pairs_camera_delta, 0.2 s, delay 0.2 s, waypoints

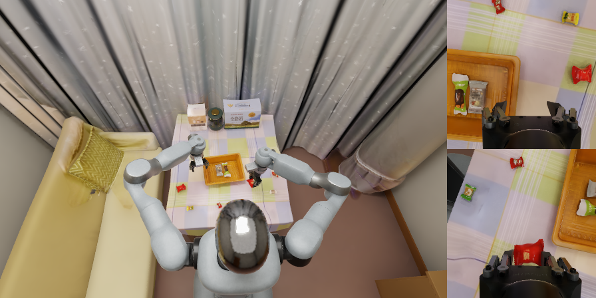R 172 211 1406, -13 57 81, -33 -79 51, 46. L -147 134 1451, 1 53 85, -97 22 -13, 74. Camera 1415, -1 -53 -85

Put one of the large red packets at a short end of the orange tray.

R: position x=-81 y=-90 z=+53 rotation rx=+0.2 ry=+4.7 rz=+7.5 grip=-16 | L: position x=-107 y=+67 z=+6 rotation rx=-0.1 ry=-2.8 rz=-4.8 grip=+1
